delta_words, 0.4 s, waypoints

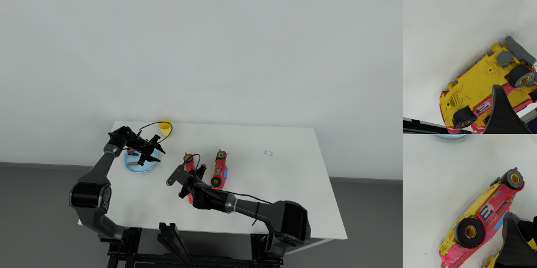R -55 809 358, -22 73 65, 62 -41 67, 20. L -194 851 474, 50 86 8, 50 -37 78, 35. Camera 1023, -1 82 57, 100 1 0

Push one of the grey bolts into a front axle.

R right 6 down 8 near 16 tipnear 13 cw 4 close 12 L left 53 down 33 away 14 tipnear 7 ccw 11 tipleft 7 open 1
